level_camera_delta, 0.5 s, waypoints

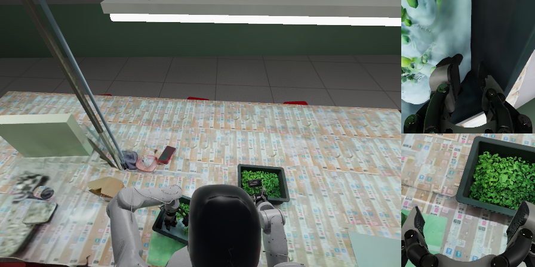R 272 1064 519, -13 56 82, 99 0 16, 121. L -198 1235 384, -14 91 -38, -31 -41 -86, 20. Camera 1298, -1 74 67, 100 1 0

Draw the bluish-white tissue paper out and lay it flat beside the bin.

L495523491500500500499
